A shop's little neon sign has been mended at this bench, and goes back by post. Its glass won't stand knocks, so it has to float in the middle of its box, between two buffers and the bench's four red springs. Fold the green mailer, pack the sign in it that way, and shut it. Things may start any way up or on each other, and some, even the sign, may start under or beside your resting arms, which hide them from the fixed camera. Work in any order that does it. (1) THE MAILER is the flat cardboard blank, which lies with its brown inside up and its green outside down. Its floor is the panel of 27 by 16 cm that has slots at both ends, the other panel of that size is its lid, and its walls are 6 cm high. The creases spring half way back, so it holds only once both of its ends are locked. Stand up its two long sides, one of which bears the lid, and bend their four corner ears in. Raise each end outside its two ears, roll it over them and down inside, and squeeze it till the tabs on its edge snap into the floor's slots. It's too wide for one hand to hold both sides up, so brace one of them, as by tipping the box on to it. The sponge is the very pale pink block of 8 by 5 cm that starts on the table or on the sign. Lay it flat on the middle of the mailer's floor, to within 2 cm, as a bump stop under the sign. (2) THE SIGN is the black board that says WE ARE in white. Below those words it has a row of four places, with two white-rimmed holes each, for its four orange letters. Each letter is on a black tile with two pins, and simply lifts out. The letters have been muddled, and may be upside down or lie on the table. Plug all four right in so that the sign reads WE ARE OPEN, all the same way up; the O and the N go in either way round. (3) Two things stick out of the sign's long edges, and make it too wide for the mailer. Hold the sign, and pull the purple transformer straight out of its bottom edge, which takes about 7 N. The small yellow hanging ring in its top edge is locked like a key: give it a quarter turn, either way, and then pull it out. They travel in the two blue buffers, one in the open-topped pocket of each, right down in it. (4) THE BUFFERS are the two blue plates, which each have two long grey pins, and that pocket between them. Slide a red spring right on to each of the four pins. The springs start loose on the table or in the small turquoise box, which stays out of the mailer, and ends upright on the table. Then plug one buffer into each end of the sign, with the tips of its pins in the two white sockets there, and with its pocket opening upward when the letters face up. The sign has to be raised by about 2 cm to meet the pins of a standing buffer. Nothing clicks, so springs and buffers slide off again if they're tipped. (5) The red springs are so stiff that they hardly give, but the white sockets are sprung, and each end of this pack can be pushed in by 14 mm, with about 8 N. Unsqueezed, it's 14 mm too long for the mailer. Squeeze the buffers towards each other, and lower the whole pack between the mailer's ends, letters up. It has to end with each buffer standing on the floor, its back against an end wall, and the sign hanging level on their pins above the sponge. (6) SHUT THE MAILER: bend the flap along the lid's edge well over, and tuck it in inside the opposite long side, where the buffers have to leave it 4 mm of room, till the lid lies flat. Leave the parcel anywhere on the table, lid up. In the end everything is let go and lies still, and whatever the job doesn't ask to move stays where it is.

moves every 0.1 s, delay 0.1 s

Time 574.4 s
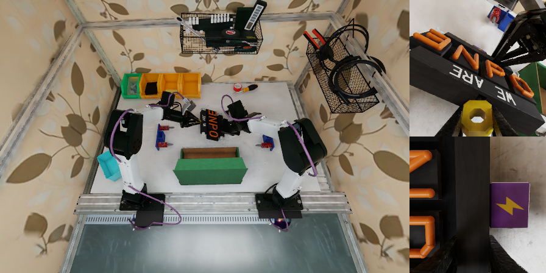C561 R519697371456584533589546501024 L491684377589545502525452416022

L500496500473486499500
L499495501473486499500
L500495500473486499500
L500495500474486500500
L500494501476487500500
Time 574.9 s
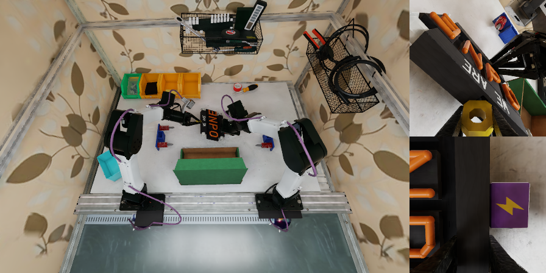C561 R519697371457584533589546501024 L491684376590544501536429440022

L496493502474486500500
L492492503472484500500
L490491503471484500500
L489490502472484500500
L487489503473484500500
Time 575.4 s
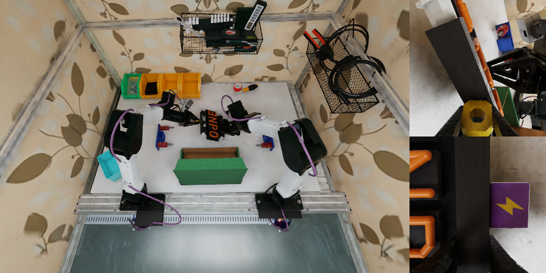C561 R519697370456584532589546501024 L491683376590544500542414471022

L485488504473484500500
L484487504475485501500
R501499502 L483487505477485501500
R501499502 L485488505489491502500
R501499502 L487489504501497502500
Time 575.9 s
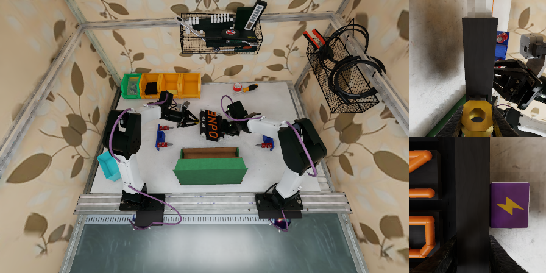C561 R518697370456584532589546501024 L489682376590544499543410505022

L488490504511502502500
L490489505517505502500
L493488505517505502500
L493488505515504502500
L494489505512502502500
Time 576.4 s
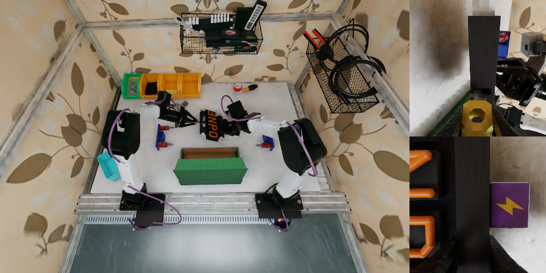C561 R518697370456584532589546501024 L487682375590544499544410500022

L494489505510501501500
L494489505508500501500
L494489505507500501500
L494489505507500501500
L494489505507500501500
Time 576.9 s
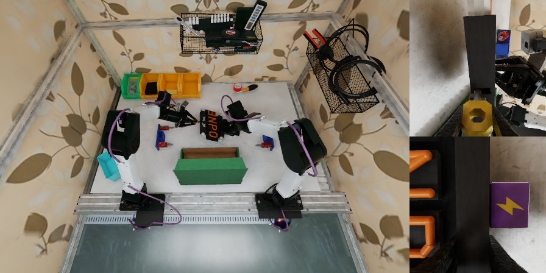C561 R518697370456584532589546501024 L487682375590544499544410496022

L494489505506500501500
L494489505506499501500
L495488505506499501500
L495488506507499501500
L495488506507499501500
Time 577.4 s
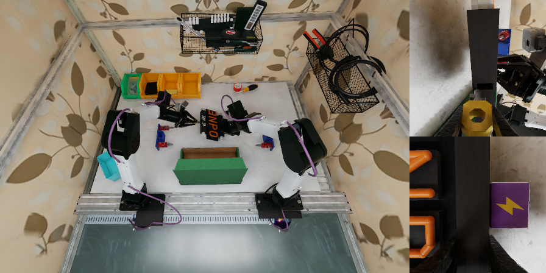C561 R519697371457584533589546501024 L487682375590544499544410496022

L495488506507499501500
L495488506507499501500
L485484505508500502500
L476481504509501503500
L465485499517507512500
L461492494524513521500
L459500487529519529500
L458505482531524534500
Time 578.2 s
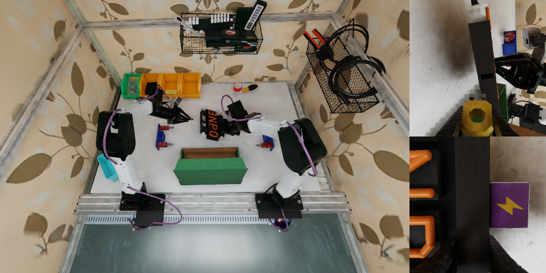C561 R519697371457584533589546501024 L477678377585553504553417481022

L456507481530528536500
L454508482529530537500
R498494498500503496490 L453509483526534537500
R497487498499507493490 L452509483523536537500
R497489498499513488490 L452508484519539537500
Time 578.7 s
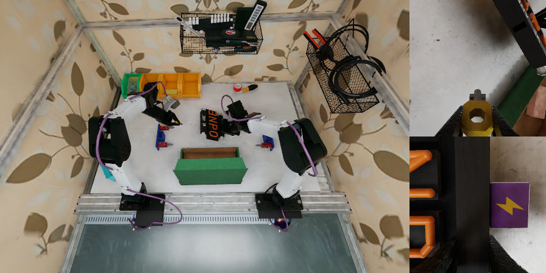C561 R519697371458584533589545500024 L463680371560580504565455438022

R496491498499517485490 L452507484516541537500
R498498497498520483490 L452506484512544536500
R503506496496522480490 L453504484509545536500
R508513497494524479490 L454503484506547535500
R511521497492525477490 L454503483504547536500
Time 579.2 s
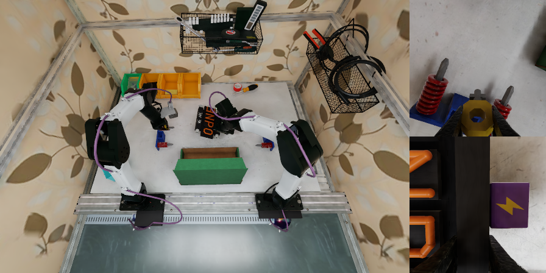C561 R513690371473588539593534487024 L447683367526597502538491408023

R513525494490526475490 L466508488502535527500
R515524491490526474490 L479515492500524518500
R515521490490526474490 L489524493498513510500
R517519489491525474490 L494530495497508506500
R520530491493519477490 L497524498498505504500
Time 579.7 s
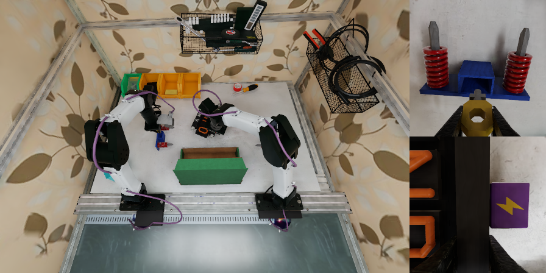C561 R509693371498594534591516462024 L437686365503600501508501400023

R523542492495514481490 L499518500498504503500
R526544491496509483490 L499514499497503503500
R525540492497506485490 L499514496496502503500
R523532493498504486490 L499514495495502503500
R521525494499503487490 L499514495495502503500
